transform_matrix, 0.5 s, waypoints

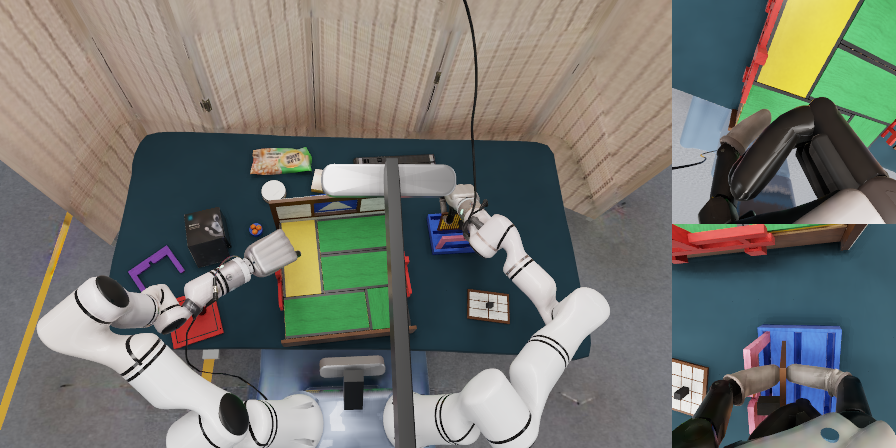R 506 -286 146, -18 8 -98, 98 2 -18, 4, tips 15 97 110, 5 109 146, -8 77 94, -25 82 77, -43 75 77. L 352 154 235, -9 -20 -98, 47 -87 14, 24, tips 18 95 116, 44 117 141, 34 76 79, 51 74 70, 61 80 51. Camera 15 45 1238, 40 -2 -92, -3 -100 1
right matrix: -0.006 0.983 -0.183 0.506 0.997 0.021 0.078 -0.286 0.080 -0.182 -0.980 0.146; gripper: 0.004; thumb: 0.015 0.097 0.110; index: 0.005 0.109 0.146; middle: -0.008 0.077 0.094; ring: -0.025 0.082 0.077; little: -0.043 0.075 0.077
left matrix: 0.878 0.470 -0.087 0.352 0.447 -0.872 -0.202 0.154 -0.171 0.138 -0.976 0.235; gripper: 0.024; thumb: 0.018 0.095 0.116; index: 0.044 0.117 0.141; middle: 0.034 0.076 0.079; ring: 0.051 0.074 0.070; little: 0.061 0.080 0.051

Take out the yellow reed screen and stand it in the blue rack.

right matrix: -0.019 0.990 -0.139 0.509 0.997 0.029 0.069 -0.297 0.072 -0.137 -0.988 0.110; gripper: 0.000
left matrix: 0.785 0.612 -0.098 0.341 0.543 -0.756 -0.365 0.245 -0.297 0.233 -0.926 0.232; gripper: 0.031; thumb: 0.018 0.096 0.115; index: 0.044 0.116 0.141
